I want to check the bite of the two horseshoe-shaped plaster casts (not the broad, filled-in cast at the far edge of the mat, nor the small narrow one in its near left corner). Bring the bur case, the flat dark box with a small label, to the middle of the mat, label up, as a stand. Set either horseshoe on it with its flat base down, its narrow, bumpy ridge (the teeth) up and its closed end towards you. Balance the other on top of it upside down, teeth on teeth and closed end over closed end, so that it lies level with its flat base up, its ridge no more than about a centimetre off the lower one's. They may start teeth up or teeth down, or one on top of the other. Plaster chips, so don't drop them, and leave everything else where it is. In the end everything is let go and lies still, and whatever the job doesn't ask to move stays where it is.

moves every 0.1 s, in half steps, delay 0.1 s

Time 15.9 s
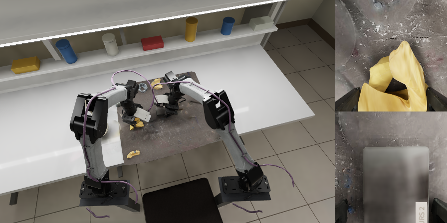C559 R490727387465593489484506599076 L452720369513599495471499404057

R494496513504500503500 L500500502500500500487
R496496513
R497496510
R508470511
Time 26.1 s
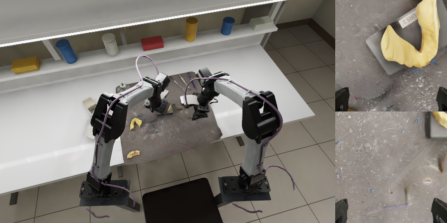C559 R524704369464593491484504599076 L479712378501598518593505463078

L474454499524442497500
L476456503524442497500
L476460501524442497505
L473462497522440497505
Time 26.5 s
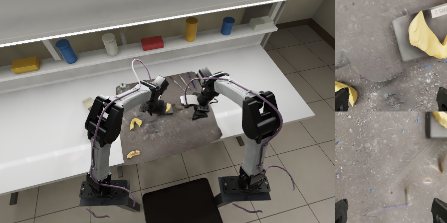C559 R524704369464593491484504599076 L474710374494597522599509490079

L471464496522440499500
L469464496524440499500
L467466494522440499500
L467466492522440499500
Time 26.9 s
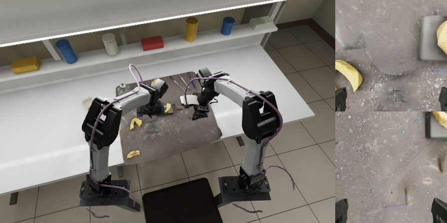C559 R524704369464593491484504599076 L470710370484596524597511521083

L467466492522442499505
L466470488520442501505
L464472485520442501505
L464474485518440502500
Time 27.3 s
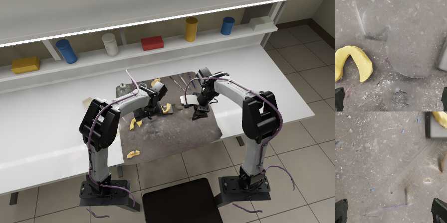C559 R524704369464593491484504599076 L466710368477594525587509548088

L457480479519440504500
L455482478517442504500
L461482481515458504500
L466482484514460502500
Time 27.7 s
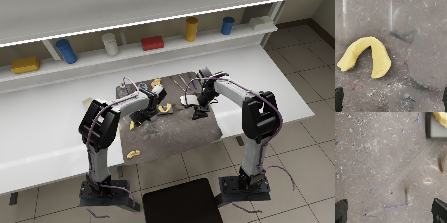C559 R524704369464593491484504599076 L462712364469592521572508569089

L468482488514462502500
L468484488514464502500
L475482491510474503500
L475480493510476503500
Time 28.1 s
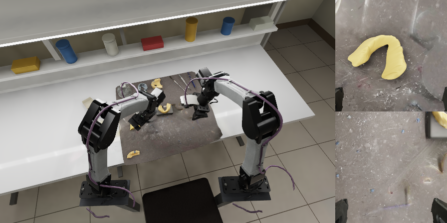C559 R524704369464593491484504599076 L460714362465592519560506580089

L477480495510478503500
L475482493511476505500
L473484492509476505500
L473486492509476505500
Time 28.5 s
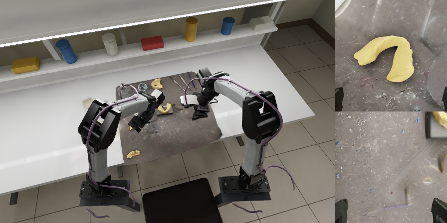C559 R524704369464593491484504599076 L459715361463591518553504585089

L475486493507482505500
L477484495505488505500
L479482497504492503500
L482482498503494504500
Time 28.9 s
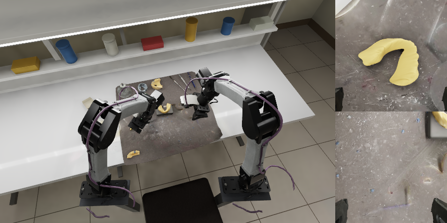C559 R524704369464593491484504599076 L458715360462591517546502589089

L482480498503496504500
L484480500
L488480500
L492482499
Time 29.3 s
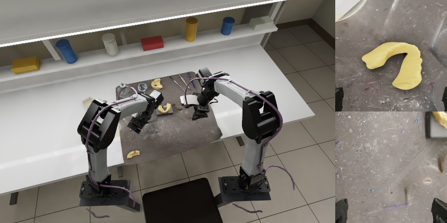C559 R524704369464593491484504599076 L457715360461590517545503589089

L496490499
hold
hold
hold
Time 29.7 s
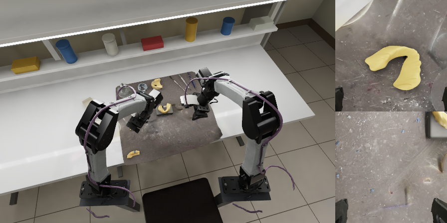C559 R524704369464593491484504599076 L456713360460590518544502590089

hold
L487520506
L477536509500498500500
L476540513
L486540518
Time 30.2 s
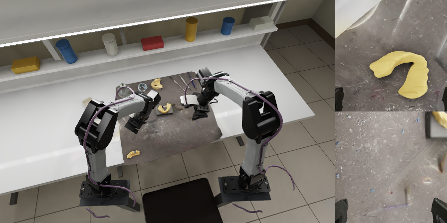C559 R524704369464593491484504599076 L453715360459590516542503591089

L495540521
L496542517
L496542515
L498536512
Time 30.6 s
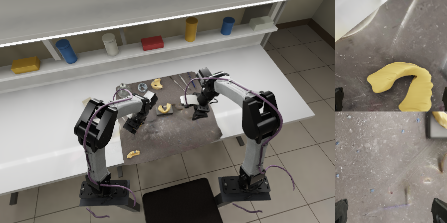C559 R524704369464593491484504599076 L450718361460590517541502591089

L500534514
L500534512
L497536510
L497536508
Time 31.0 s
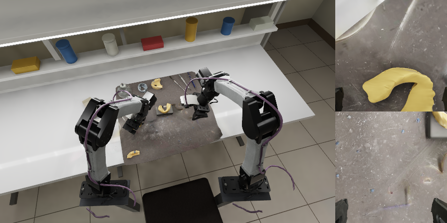C559 R524704369464593491484504599076 L449721362460590517542501591089

L499528508
L503524508
L503520508
L503520506
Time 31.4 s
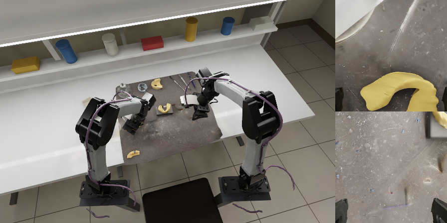C559 R524704369464593491484504599076 L449723362460590518542501591089

L503520506
L503520504
L503516504
L503508504
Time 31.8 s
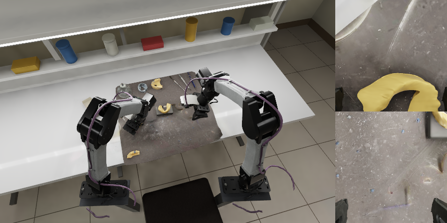C559 R524704369464593491484504599076 L449725363460590517543502590089

hold
hold
hold
hold
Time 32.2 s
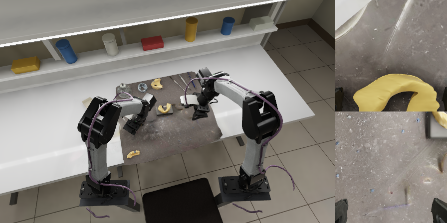C559 R524704369464593491484504599076 L449725363460590518544502590089

hold
R501494494511494509500 L500500498500500500469
R500488488522488515500 L500500498500500500469
R499482480533480522500 L500500498500500500483
R494470485540476529500 L500498498498500500486
